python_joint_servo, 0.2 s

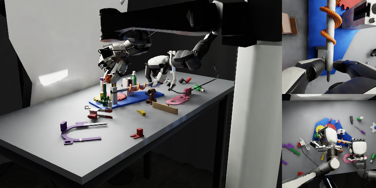R joints -41 -76 47 64 78 -119, 426 -93 61, 33 19 -92, 94 -13 31, 13, tips -14 -90 78, -13 -52 83, -23 -74 14, -41 -74 7, -58 -73 -5. L joints 19 -78 55 80 64 6, 469 139 124, 7 29 -96, 98 -18 2, 36, tips 12 -102 79, 13 -41 79, 18 -72 14, 35 -73 4, 53 -71 -3. Camera -527 1046 492, 64 -71 -31, -74 -67 0
right.servo_j([-0.720, -1.330, 0.821, 1.122, 1.370, -2.079])
right.gripper.move(0.013)
right.move_thumb(-0.014, -0.090, 0.078)
right.move_index(-0.013, -0.052, 0.083)
right.move_middle(-0.023, -0.074, 0.014)
right.move_ring(-0.041, -0.074, 0.007)
right.move_little(-0.058, -0.073, -0.005)
left.servo_j([0.332, -1.367, 0.960, 1.388, 1.121, 0.112])
left.gripper.move(0.036)
left.move_thumb(0.012, -0.102, 0.079)
left.move_index(0.013, -0.041, 0.079)
left.move_middle(0.018, -0.072, 0.014)
left.move_ring(0.035, -0.073, 0.004)
left.move_little(0.053, -0.071, -0.003)

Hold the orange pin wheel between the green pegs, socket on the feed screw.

right.servo_j([-0.720, -1.334, 0.819, 1.119, 1.376, -2.075])
right.gripper.move(0.000)
right.move_thumb(-0.014, -0.091, 0.078)
right.move_index(-0.013, -0.051, 0.083)
left.servo_j([0.355, -1.375, 0.972, 1.406, 1.111, 0.093])
left.gripper.move(0.000)
left.move_thumb(0.012, -0.103, 0.079)
